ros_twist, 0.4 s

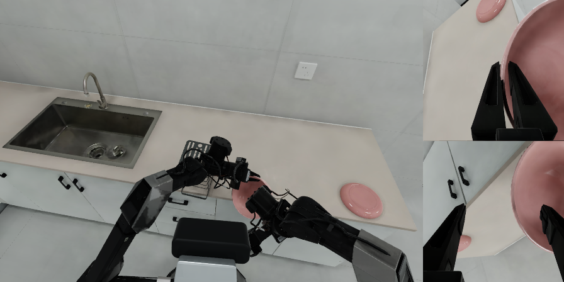R 204 -174 205, 44 -1 -90, 71 61 35, 69. L 335 -143 239, 3 -94 -35, -79 18 -58, 7. Camera -94 -4 876, 68 3 -74, 7 -100 2

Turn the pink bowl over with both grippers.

right_twist: {linear: {x: -0.078, y: -0.078, z: 0.043}, angular: {x: 0.58, y: 0.61, z: -0.68}}
right_gripper: {position: 0.093}
left_twist: {linear: {x: -0.009, y: -0.009, z: 0.009}, angular: {x: 0.08, y: 0.01, z: 0.02}}
left_gripper: {position: 0.000}
